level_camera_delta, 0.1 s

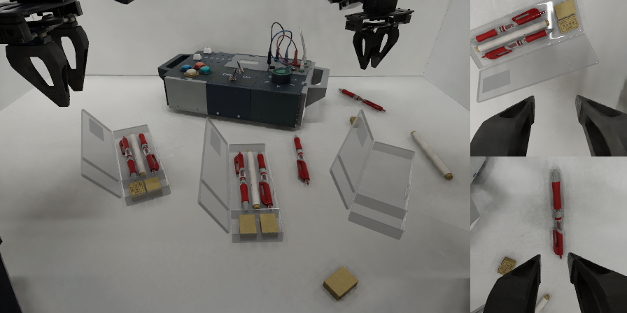R 311 209 652, 5 100 -3, 92 -4 39, 27. L -221 139 349, 0 100 1, 4 1 -100, 40. Camera 312, 0 59 81, 100 0 0

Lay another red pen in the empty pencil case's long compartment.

R506523506502497503501 L500500500500500500499
